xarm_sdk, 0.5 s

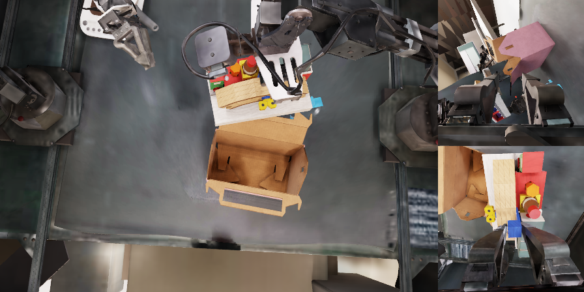R -15 -49 350, 1 3 -100, 98 21 2, 17. L 49 174 214, -71 -63 -31, 44 -6 -90, 31. Camera -259 20 928, 20 0 -98, 6 -100 1
right.set_servo_cartesian([-15.0, -49.3, 349.9, 178.9, -1.4, 102.2])
right.set_gripper_position(211)
left.set_servo_cartesian([49.0, 173.8, 214.4, -109.0, 18.7, 125.5])
left.set_gripper_position(381)

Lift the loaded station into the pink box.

right.set_servo_cartesian([-91.7, -61.1, 359.4, 179.1, -4.0, 90.1])
right.set_gripper_position(0)
left.set_servo_cartesian([49.1, 173.8, 214.5, -109.0, 18.7, 125.6])
left.set_gripper_position(388)
